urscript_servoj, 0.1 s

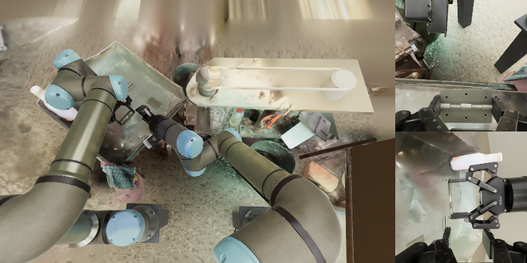R joints 121 -80 127 -198 -72 83, 416 237 746, 56 69 -46, 32 33 89, 46. L joints 93 -85 104 -94 -110 -48, 432 328 677, -24 -35 -91, -82 57 0, 71. Camera 77 0 1461, 35 2 -94, 2 -100 -1
servoj([2.1101, -1.4030, 2.2120, -3.4511, -1.2650, 1.4474]) # right
rq_move(122) # right
servoj([1.6304, -1.4849, 1.8143, -1.6339, -1.9170, -0.8452]) # left
rq_move(47) # left

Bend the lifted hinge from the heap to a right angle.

servoj([2.1927, -1.2073, 2.1242, -3.5905, -1.2922, 1.4491]) # right
rq_move(123) # right
rq_move(165) # left
